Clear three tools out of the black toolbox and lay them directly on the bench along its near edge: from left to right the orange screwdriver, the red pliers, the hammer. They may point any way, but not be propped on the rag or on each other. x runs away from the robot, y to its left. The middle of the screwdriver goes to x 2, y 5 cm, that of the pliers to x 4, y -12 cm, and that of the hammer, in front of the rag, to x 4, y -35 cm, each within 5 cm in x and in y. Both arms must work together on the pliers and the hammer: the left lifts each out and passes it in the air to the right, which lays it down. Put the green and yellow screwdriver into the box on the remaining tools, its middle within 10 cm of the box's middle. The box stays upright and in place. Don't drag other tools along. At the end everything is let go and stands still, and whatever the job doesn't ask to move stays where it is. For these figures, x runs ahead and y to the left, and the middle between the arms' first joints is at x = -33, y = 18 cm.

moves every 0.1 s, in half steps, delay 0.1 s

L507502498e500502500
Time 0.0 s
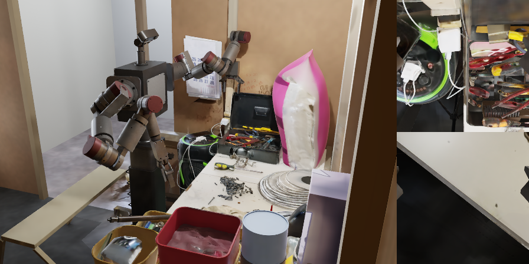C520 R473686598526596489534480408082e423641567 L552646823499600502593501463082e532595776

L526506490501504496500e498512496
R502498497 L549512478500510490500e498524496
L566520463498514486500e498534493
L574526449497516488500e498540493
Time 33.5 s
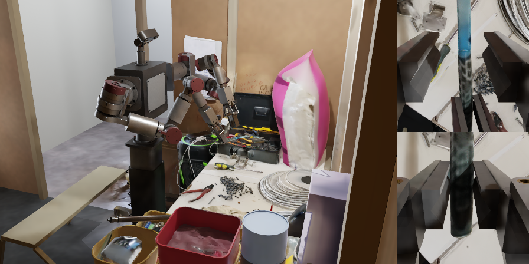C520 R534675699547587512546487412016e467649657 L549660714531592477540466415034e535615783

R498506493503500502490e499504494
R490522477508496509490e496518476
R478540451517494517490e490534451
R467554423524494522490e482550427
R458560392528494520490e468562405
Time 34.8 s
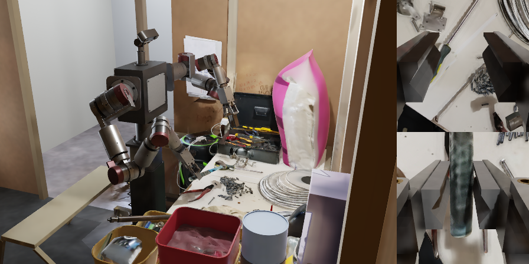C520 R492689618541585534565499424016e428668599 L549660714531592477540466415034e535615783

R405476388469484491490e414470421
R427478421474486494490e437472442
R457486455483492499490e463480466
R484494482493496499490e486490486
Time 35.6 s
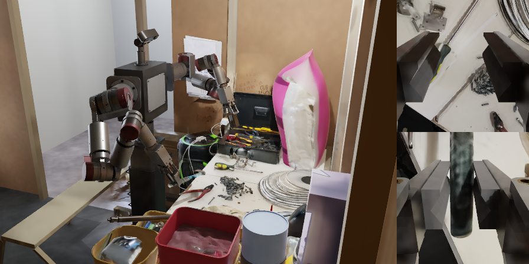C520 R479685604542588524571485432016e415664587 L549660714531592477540466415034e535615783

R501502496e500500500
R505506478502500501490e497498498
R509514453502500504490e495494491
R508526432503502505490e490490487
R502538417505502507490e488488486
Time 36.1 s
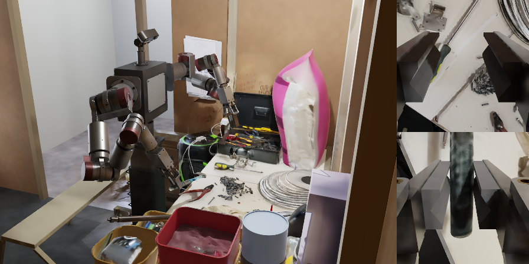C520 R481688596540588526573486433016e414663586 L549660714531592477540466415034e535615783

R493550410505500509490e488486483
R484558408506498512490e489484481
R472564413504498514490e489482481
R463564424504498514490e490486484
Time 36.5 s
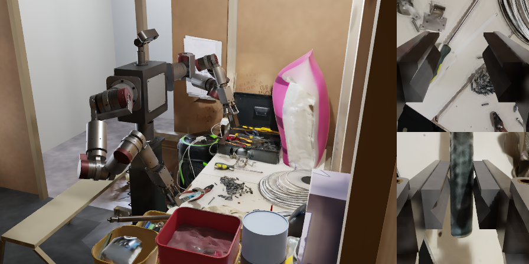C520 R478700577533590529575494434016e412660583 L549660714531592477540466415034e535615783

R459558439504496511490e490488487
R464546458502498510490e492490491
R475528477502500507490e494494495
R489512491e497498498
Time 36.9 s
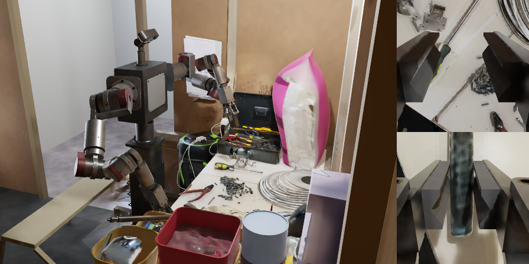C520 R471709568526591532577500436016e410658581 L549660714531592477540466415034e535615783

R497502498
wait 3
R500504500
R500504500
R500504500
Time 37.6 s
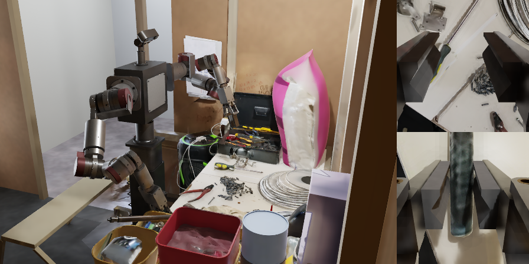C520 R471710567526591532577500436016e410658580 L549660714531592477540466415034e535615783

R500506500
R500506500
R500506500e487496494
R500504500e484494495
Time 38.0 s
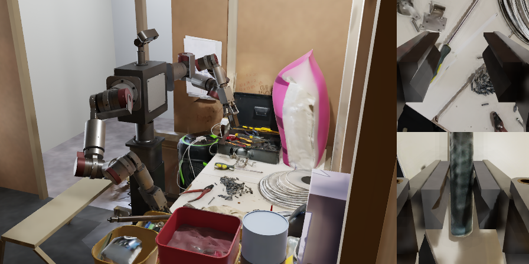C520 R472711567527591532577500436016e409658580 L549660714531592477540466415034e535615783

R497504500
R497506500
R498506499
R500506500
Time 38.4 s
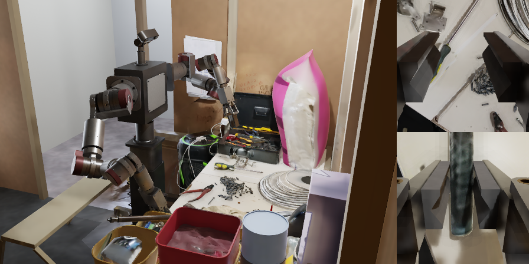C520 R471711567527591532577500436016e408657580 L549660714531592477540466415034e535615783

R500500500
R500500500
hold
hold
R500500500500500500529
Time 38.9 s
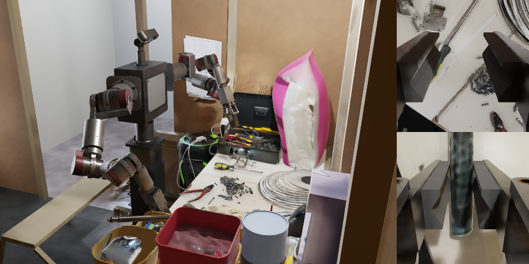C520 R472711567527591532577500436016e408657580 L549660714531592477540466415034e535615783

R500500500500500500529
R500502500500500500524
R500500500500500500506
hold
